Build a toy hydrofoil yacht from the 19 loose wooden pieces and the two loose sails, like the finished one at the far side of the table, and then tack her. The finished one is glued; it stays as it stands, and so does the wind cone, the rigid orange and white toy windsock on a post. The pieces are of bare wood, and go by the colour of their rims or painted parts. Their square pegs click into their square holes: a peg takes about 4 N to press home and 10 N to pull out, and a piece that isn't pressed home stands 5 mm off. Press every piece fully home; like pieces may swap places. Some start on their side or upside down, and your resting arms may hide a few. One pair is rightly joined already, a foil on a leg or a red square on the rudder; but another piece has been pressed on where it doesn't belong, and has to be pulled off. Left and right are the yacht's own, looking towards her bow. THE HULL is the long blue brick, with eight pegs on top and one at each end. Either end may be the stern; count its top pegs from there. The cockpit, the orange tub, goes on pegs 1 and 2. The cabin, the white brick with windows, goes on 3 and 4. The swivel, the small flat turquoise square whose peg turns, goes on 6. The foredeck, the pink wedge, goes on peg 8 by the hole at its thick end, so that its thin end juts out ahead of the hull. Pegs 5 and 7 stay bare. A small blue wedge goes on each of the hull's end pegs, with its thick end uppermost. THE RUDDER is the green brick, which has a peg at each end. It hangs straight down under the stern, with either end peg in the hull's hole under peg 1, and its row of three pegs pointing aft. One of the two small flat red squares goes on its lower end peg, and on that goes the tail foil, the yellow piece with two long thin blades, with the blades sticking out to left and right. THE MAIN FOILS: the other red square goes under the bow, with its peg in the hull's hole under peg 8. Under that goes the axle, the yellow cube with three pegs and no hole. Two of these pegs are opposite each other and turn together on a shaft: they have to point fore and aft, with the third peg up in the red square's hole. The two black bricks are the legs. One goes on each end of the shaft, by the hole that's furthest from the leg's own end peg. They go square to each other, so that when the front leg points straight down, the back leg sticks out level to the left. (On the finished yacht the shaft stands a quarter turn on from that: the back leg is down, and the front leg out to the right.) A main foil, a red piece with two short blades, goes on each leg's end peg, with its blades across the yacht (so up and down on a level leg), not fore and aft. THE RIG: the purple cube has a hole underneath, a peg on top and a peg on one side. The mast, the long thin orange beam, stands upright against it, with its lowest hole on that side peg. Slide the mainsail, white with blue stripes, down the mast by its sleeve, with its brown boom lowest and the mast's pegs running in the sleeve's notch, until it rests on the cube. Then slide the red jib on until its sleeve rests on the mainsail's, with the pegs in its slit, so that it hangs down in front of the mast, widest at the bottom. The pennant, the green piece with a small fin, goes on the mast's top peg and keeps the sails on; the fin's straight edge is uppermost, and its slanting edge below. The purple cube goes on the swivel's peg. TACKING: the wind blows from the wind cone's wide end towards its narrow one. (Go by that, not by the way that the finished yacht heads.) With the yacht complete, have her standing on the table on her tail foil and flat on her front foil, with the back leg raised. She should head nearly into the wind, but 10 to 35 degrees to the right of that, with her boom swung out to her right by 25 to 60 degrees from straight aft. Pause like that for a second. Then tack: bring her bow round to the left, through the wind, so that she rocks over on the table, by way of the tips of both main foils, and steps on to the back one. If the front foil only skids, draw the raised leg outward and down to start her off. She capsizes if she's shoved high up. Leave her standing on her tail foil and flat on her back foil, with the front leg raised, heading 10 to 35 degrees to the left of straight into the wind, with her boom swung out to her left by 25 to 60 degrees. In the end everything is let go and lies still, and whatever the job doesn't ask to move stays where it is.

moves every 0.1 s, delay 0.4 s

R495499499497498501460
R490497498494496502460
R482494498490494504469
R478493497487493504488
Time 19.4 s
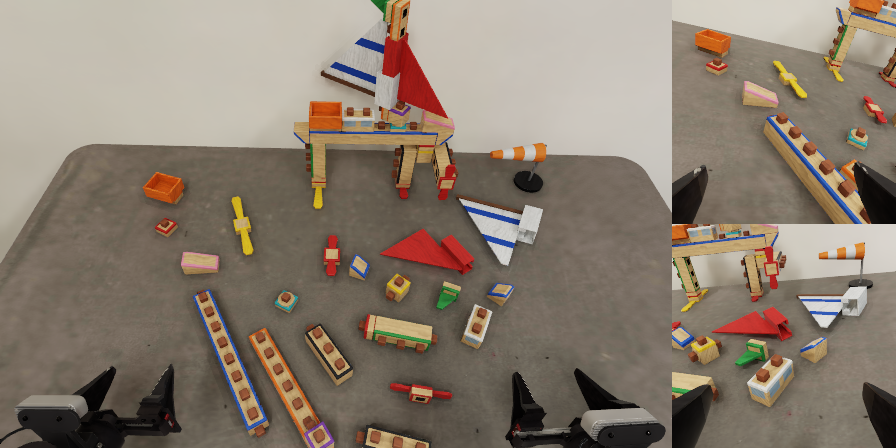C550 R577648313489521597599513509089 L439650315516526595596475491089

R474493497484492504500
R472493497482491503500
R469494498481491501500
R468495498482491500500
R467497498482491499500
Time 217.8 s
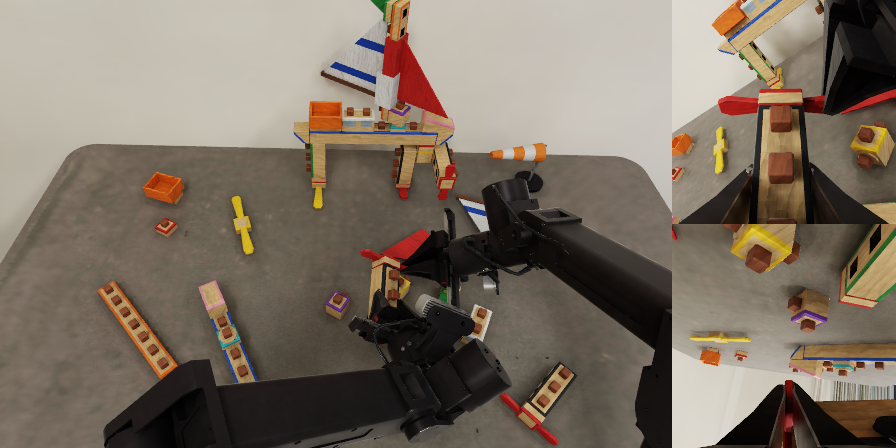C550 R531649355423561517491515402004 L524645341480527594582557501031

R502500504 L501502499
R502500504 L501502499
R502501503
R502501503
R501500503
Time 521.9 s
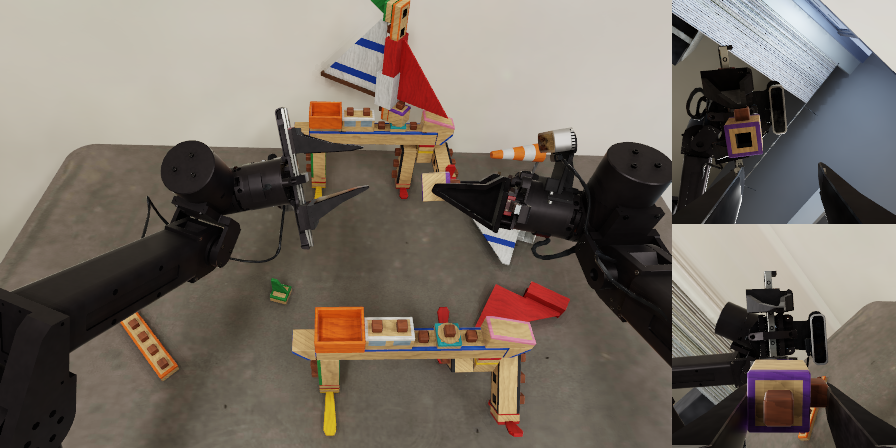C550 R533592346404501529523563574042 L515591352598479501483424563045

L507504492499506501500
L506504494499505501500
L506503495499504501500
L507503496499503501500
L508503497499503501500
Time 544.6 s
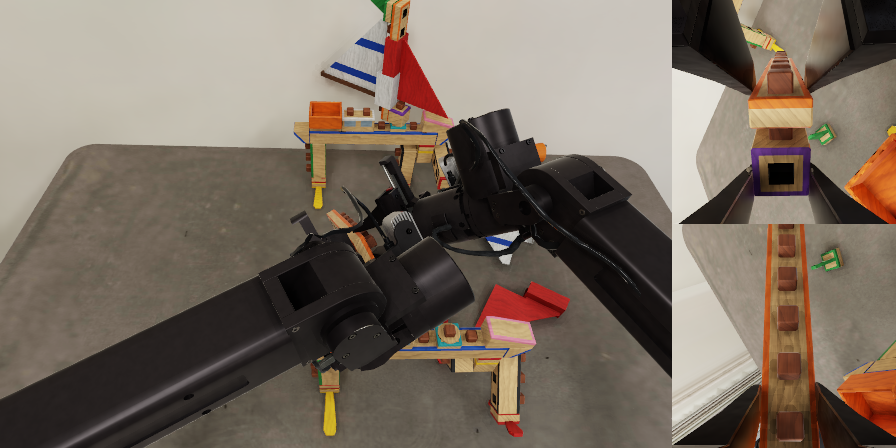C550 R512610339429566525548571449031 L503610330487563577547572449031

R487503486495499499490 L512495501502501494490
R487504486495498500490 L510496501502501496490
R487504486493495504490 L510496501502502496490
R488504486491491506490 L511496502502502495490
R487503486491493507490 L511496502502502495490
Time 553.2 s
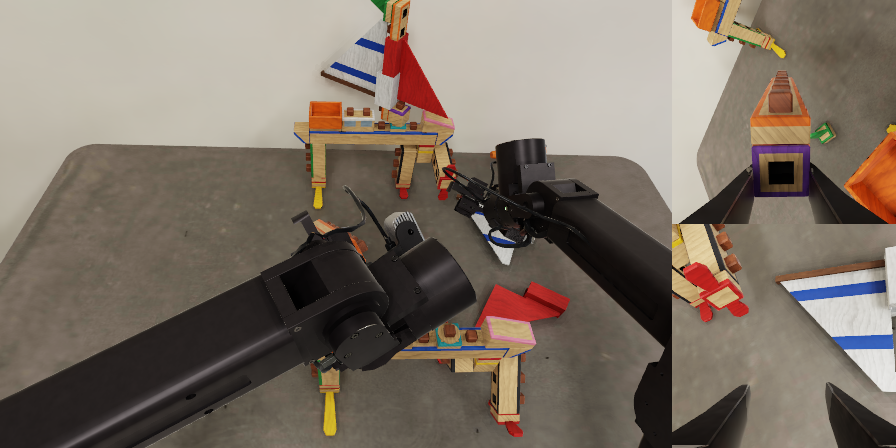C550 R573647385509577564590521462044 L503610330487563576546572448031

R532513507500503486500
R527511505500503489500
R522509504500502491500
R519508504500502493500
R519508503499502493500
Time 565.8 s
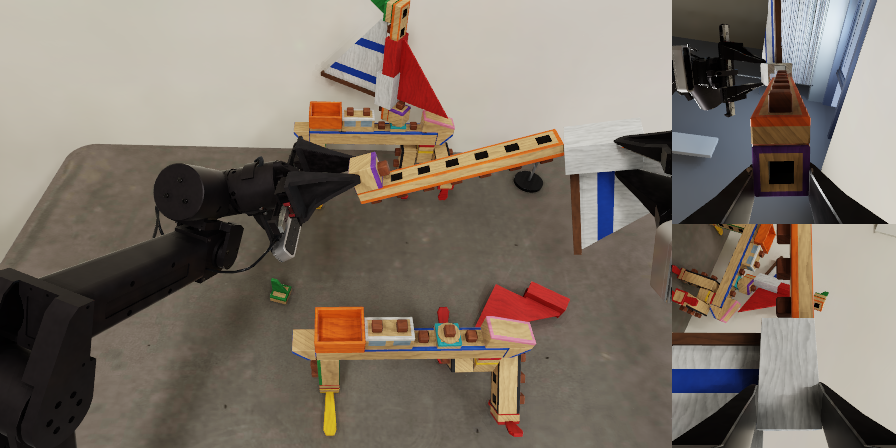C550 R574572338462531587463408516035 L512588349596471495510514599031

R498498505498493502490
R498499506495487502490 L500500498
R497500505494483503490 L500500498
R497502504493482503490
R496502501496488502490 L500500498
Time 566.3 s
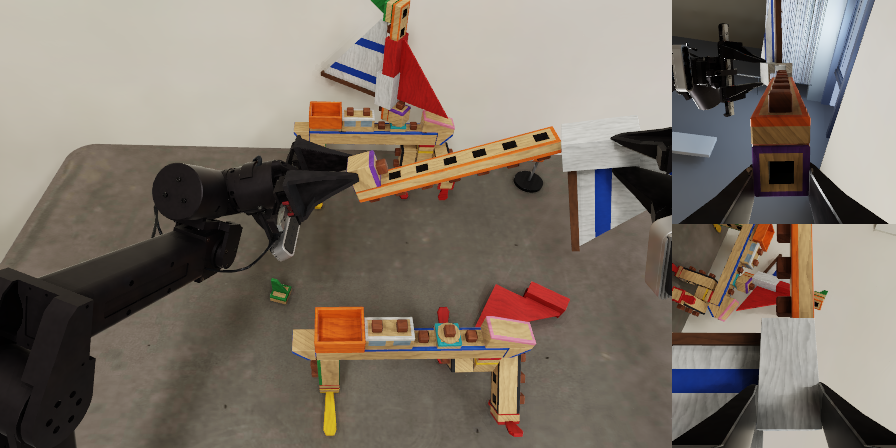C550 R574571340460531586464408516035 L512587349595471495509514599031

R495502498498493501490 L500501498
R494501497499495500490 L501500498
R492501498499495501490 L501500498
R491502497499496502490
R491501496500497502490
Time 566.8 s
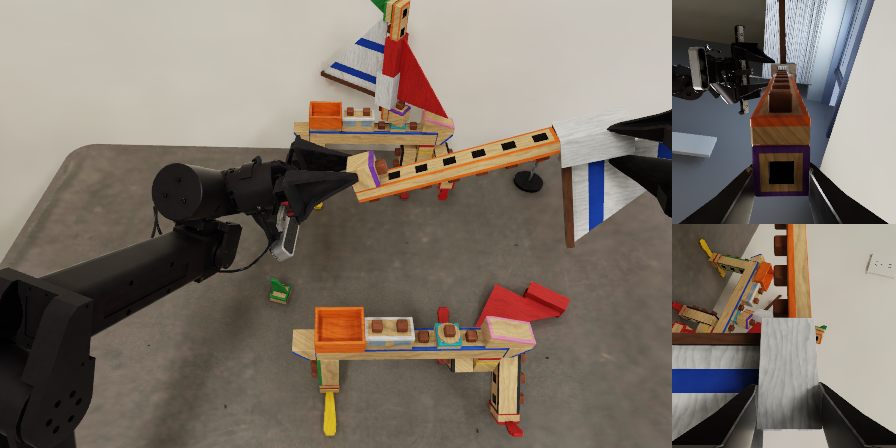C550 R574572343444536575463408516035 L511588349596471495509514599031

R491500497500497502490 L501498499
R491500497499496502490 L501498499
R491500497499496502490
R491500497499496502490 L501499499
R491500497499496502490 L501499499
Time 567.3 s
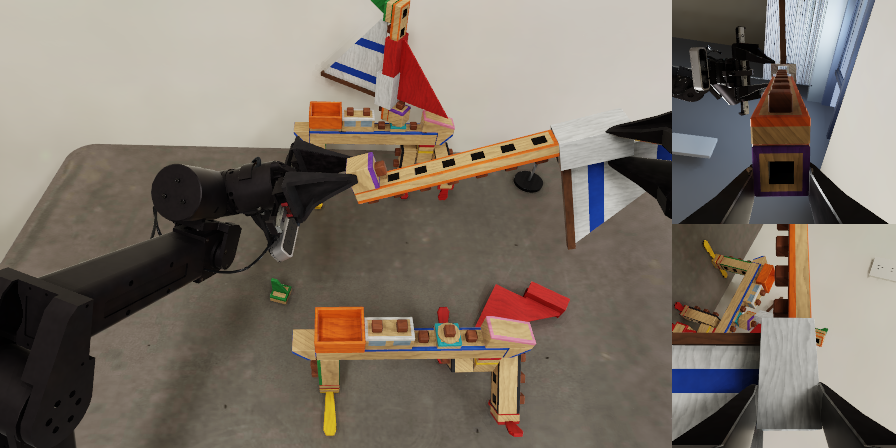C550 R574572343444536574463409516035 L511588349596471495509514599031

R492500497499496502490 L501499499
R493500497499497502490 L502499499
hold
R507499503501503498490 L496504504
R507499503501503498490 L497503504
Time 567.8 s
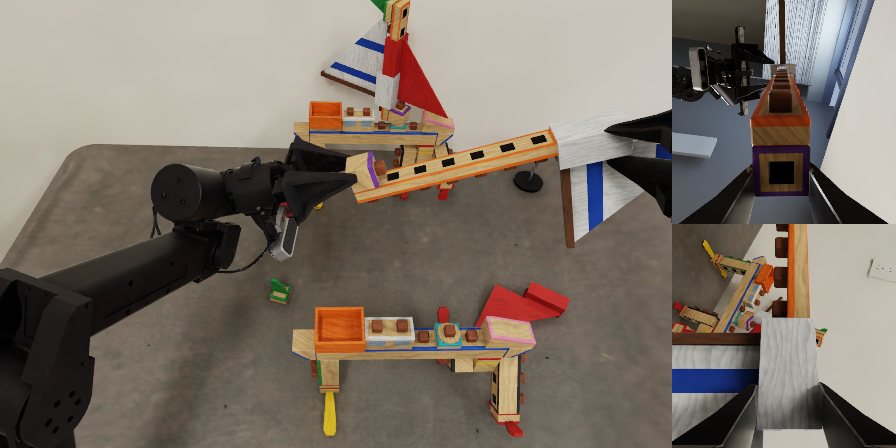C550 R571572342440536572464408516035 L512587348595471494510513599031

R507499503501503498490 L498503502
R505500503 L499503502
R503500502 L499503501
R502500501 L500502500
hold
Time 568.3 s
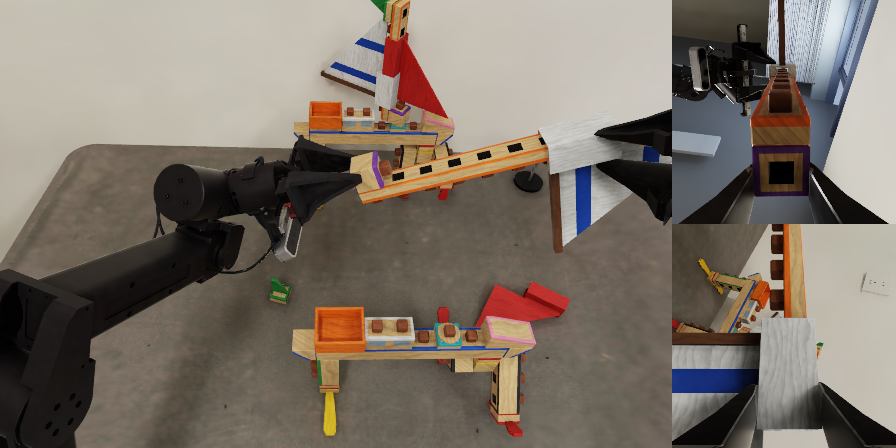C550 R571572341439536571464408515035 L512587348595471494510513599031

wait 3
R493504500
R486507500500499501490
R477509500
R472509499
R471509499
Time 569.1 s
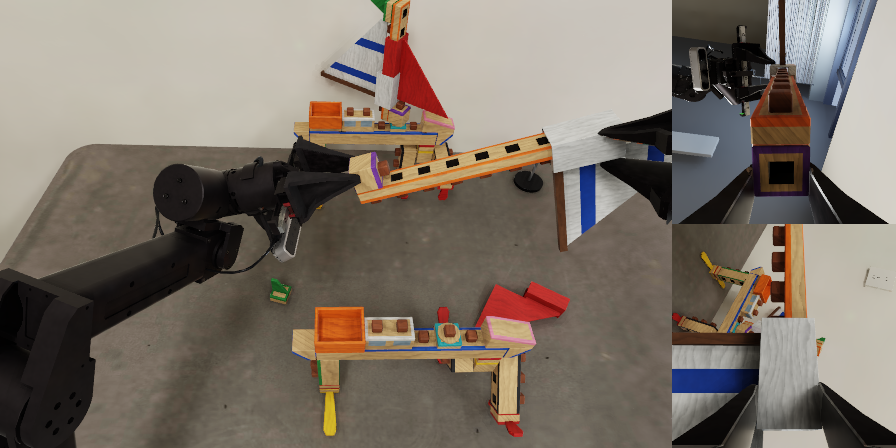C550 R570573342441536572463408515035 L512588349596471494510514599031

R471509500
R470510499
R465512497498497503490 L503499498
R458515493497493504490 L506498495
R451517489495489505490 L508497493
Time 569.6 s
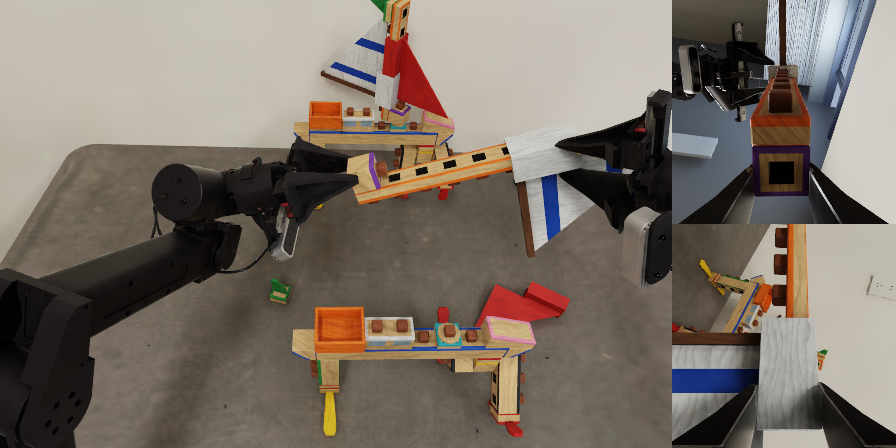C550 R561577343443535574463408515035 L511588349596471495509514599031

R457515491496492503490 L505497496
R462512493498494502490 L501499498
R465511495499496502490
R469510496499496502490
R475507496499496502490
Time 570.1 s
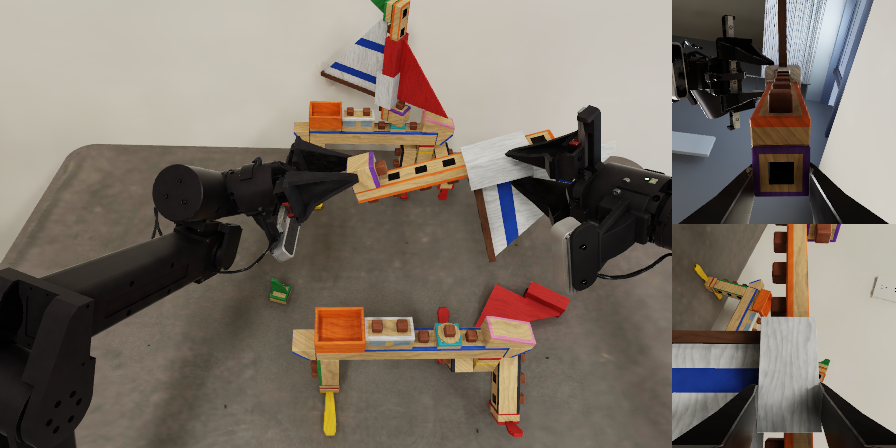C550 R548582344443535574463408516035 L512588349595471495509514599031

R480505496499497502490
R482505496499497502490
R483505497499497502490
R484504497499497501490
R487503497499497501490
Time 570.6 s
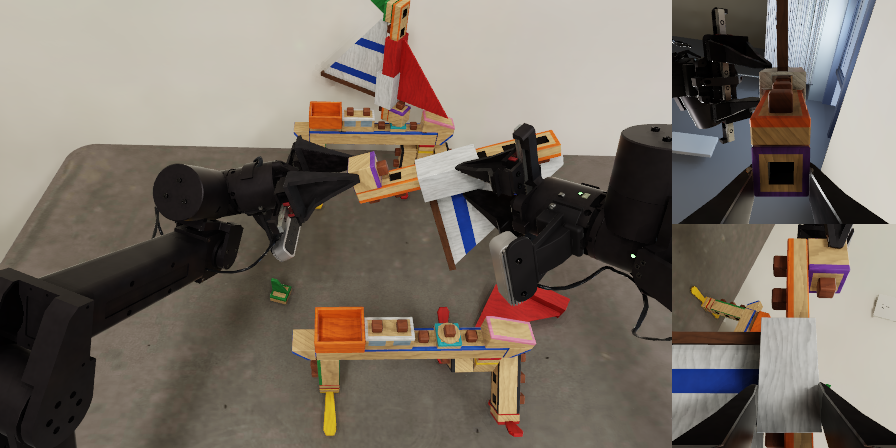C550 R538586344442535574464408516035 L512587349595471495510513599031

R488503497499497501490
R487503496499497501490
R486504496499497501490
R488503496499496502490
R490503496499496502490
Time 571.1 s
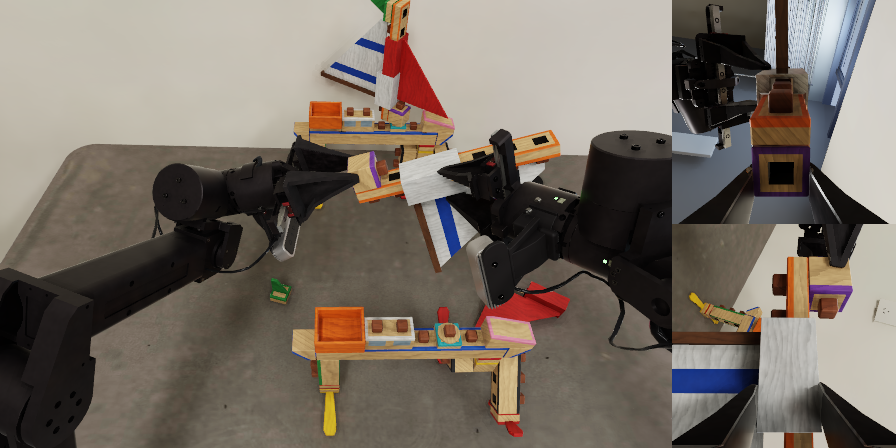C550 R534588344442535573464408516035 L512587349596471495509513599031

R492502496499496501490
R493501496499497501490
R493501496499497501490
R493501497499497501490
R494501497499497501490
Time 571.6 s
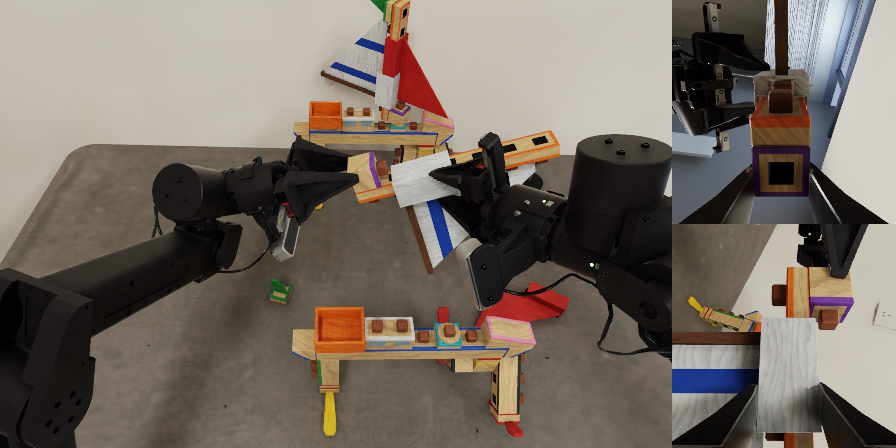C550 R532588344442535573464408515035 L512588349596471495509513599031

R494500497499497501490
R495500497
R496500496
R496500496
R496500497
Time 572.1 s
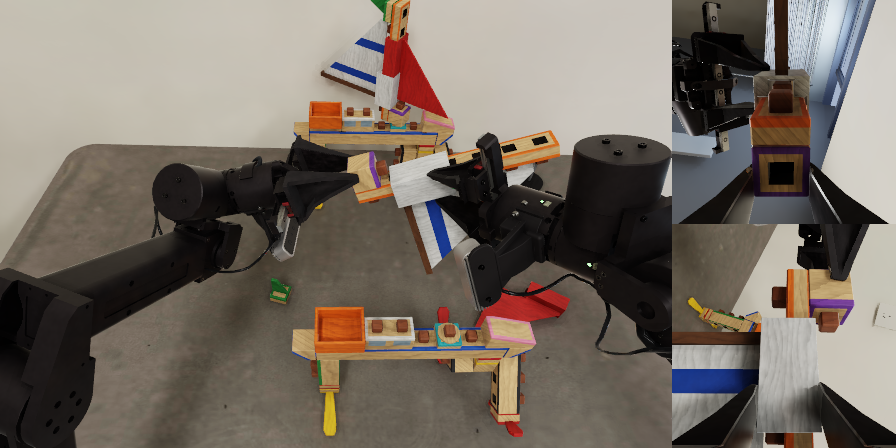C550 R532589344442535573464408515035 L512588349596471495509513599031

R497500497
R497500497
R497500497
R497500497
R497500498
R498500498
R498500498
R498500498
R498500499
R498500499
R498499499
hold
R500500500500500500490
R501500500500502500490
hold
R502499501500504501490
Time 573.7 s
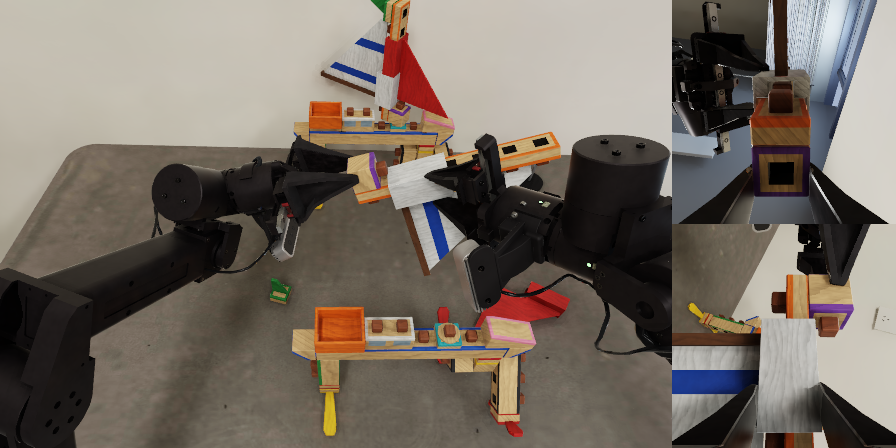C550 R531589343440535572465408516035 L512587348596471494510513599031

R502499503501505500490 L498499503
R500500504501504500490 L498499503
R500499504502503500490 L498499503
R501499504501503500490 L499499502
R502499503501503499490
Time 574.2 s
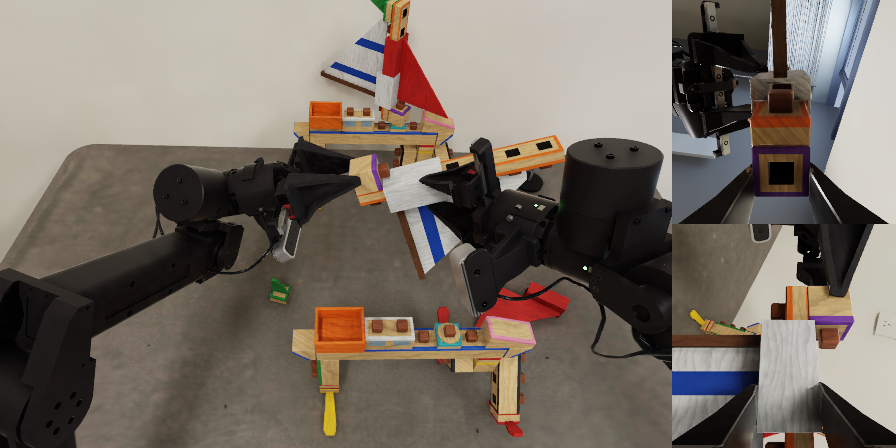C550 R529590342440535571465408517035 L512588348596471493511513599031

R503499503501503499490
R503499503501503499490
R503499503
R503499503
R503499502
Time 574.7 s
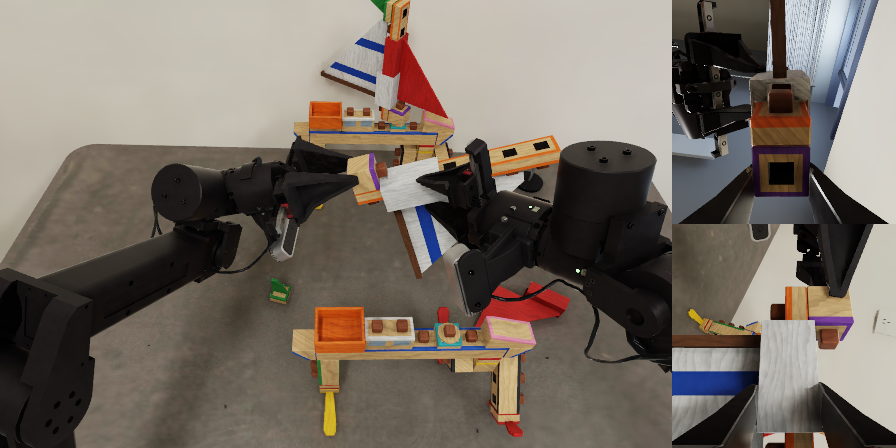C550 R529590343440535572466407516035 L512588348596472494510512599031

R503500502
R503500502
R503500502
R502500502
R502500502
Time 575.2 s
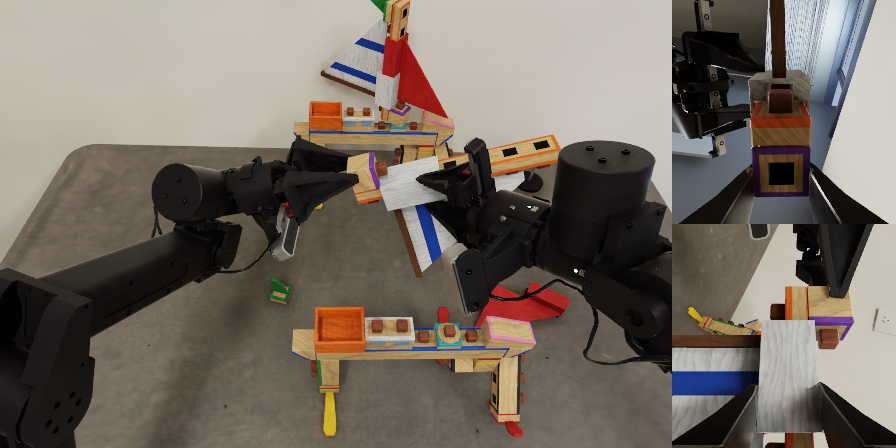C550 R529589343441535573466408516035 L512587349596471495510513599031

R502500502
R502500501
R502500501
R502500502
R502500502500501500514
R502500501500501500514
R502500501500501500513
R506500504500503500500 L496500501
R506501504500503500500 L496500502
R505500503 L497500501
R504501502
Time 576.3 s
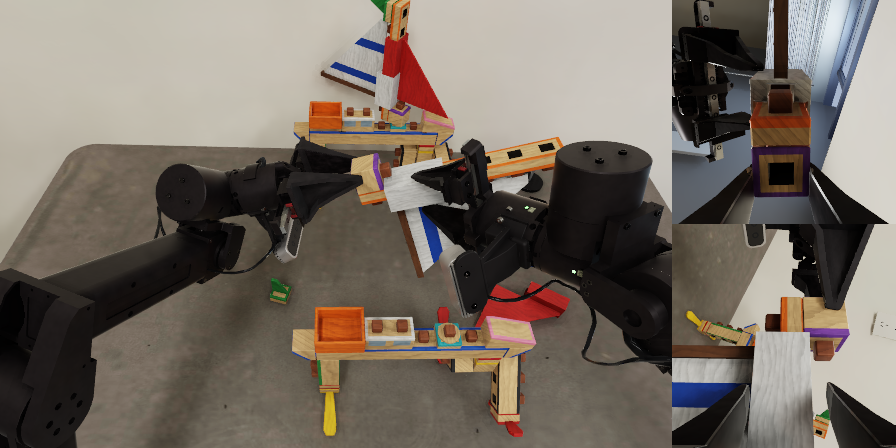C550 R528589342439535571466407516047 L513587348595471494511514598031

R506496493500500499500
R507492484501498499500
R495487477505493497500
R480484476507489496500
R480489482506490496500
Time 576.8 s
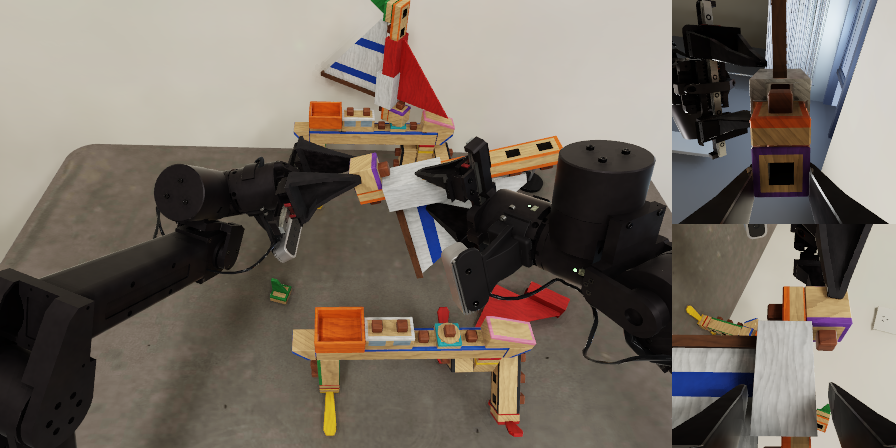C550 R529589343441535573466407516048 L512587348595471494510513599031

R480490483506491496490
R476489480507490495490
R474488479508489495493
R482501484503491492500
R488513487497493488500
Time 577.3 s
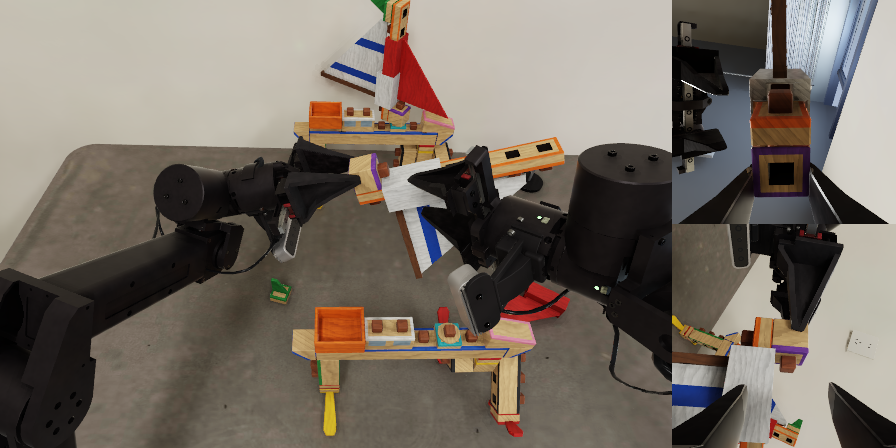C550 R524583334434531568460408504045 L512587348596471494510513599031

R503525495490498488500
R517531502486503489500
R517525503489503493500
R518523501487504495500
R522525501485505495500
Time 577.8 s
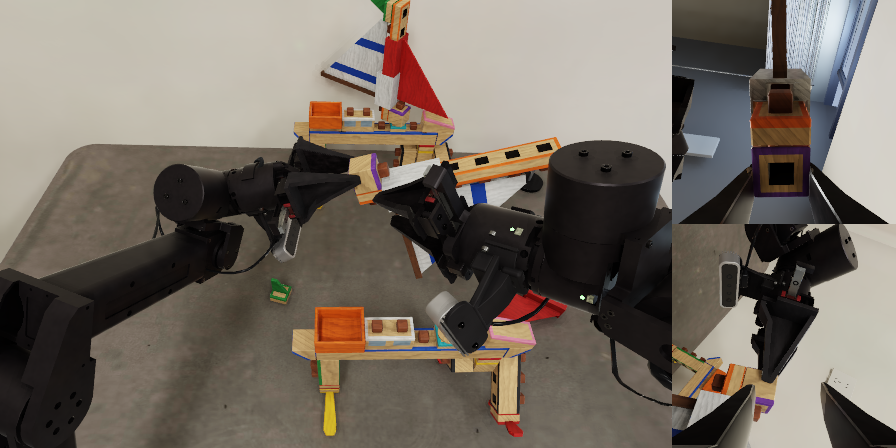C550 R517584328431541560449414500039 L512587348596471494510513599031

R517521501487504496500
R518521498486505497500
R523522497484506497500
R529526495481508497500
R529527493480508497500
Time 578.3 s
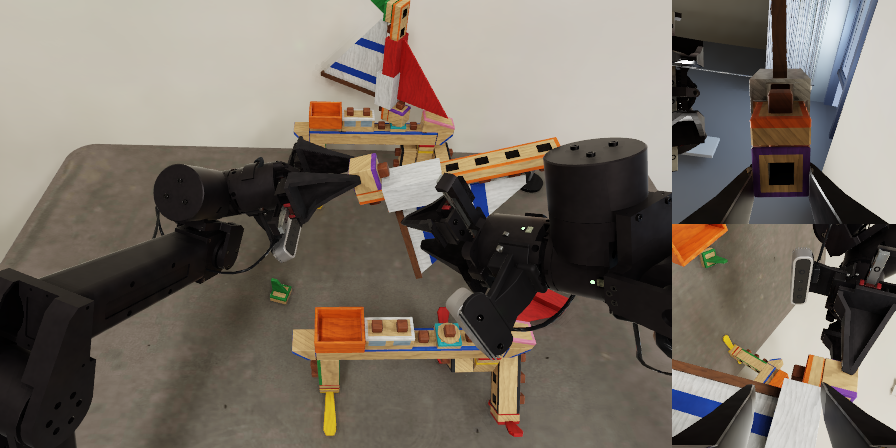C550 R527595329441558556443421521039 L512587348596471494510513599031

R527524490479508498500
R526522488479509499500
R525519485479509500500
R524518483480509500500
R522516482480510501500
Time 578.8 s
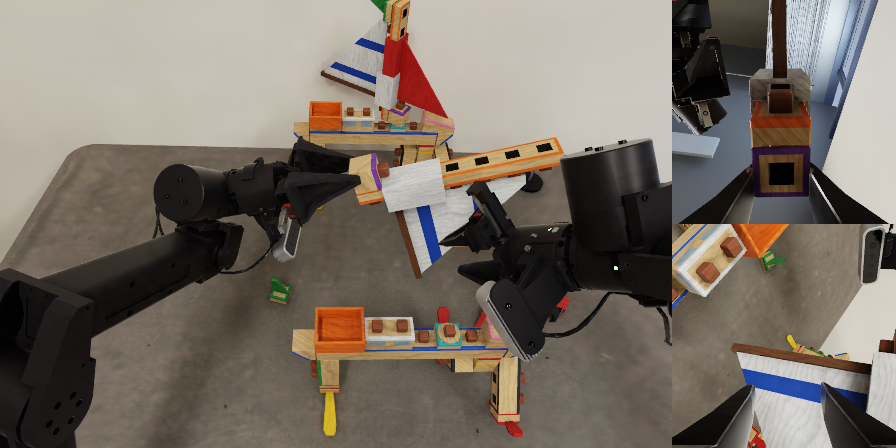C550 R541605328451574546445433549039 L512587348596471494510513599031

R520514481480510502500
R517512482480511504500
R516511483480511504500
R516511488481513504500
R516510493483514504500
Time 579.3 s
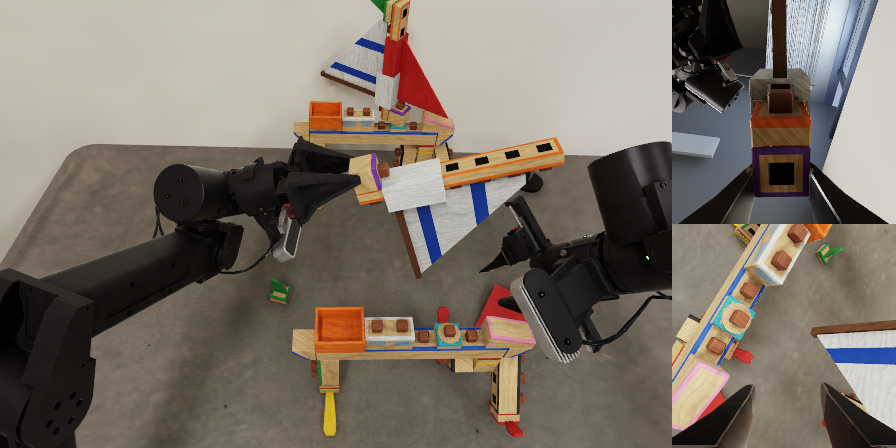C550 R552611323458584533455449573039 L512587348596471494510513599031

R519511504485516503500
R522512513487517501500
R524515519490516500500
R524515521493515498500
R520513519495513498500
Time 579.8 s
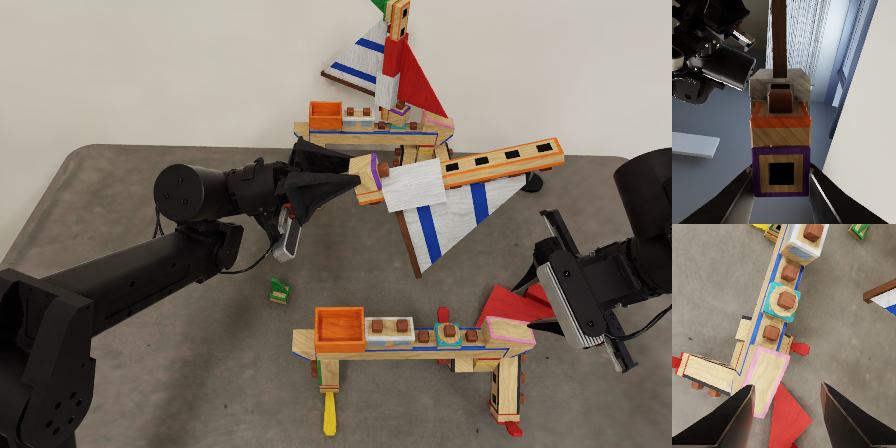C550 R561616321460589520476468592039 L512587348596471494510513599031

R520514520496513497500
R521516522496514496500
R519516521496512496500
R518518521496513496500
R518521522495514495500
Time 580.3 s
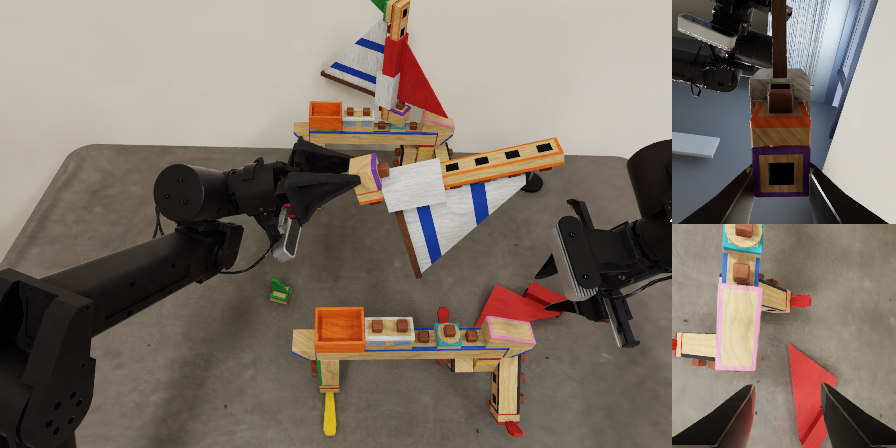C550 R573623330468592520498478598038 L512587348596471494510513599031

R515518518496512495500
R514520518496512495500
R515522520496514494500
R512521516496512495500
R512521516497512494500
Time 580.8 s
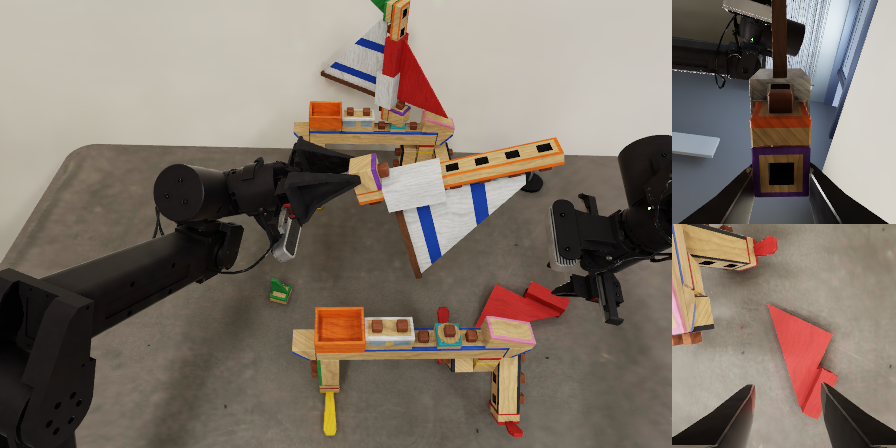C550 R582632341480596520516483597038 L512587348596471494510513599031

R512524519497514493500
R508520514497510495500
R507519512498510496500
R507519512499510495500
R506519511498508496500
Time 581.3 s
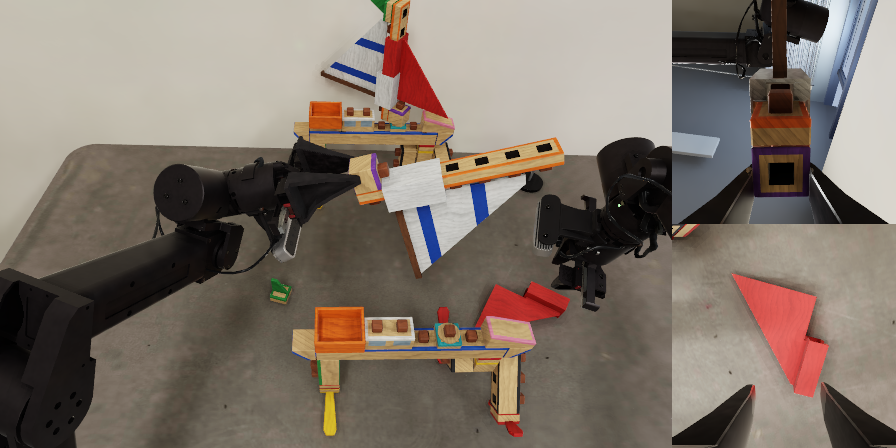C550 R589642349494598518534485593038 L512587348596471494510513599031

R504516508498506497500
R504514507499506497500
R504513507499506497500
R502512505499504498500
R501511503
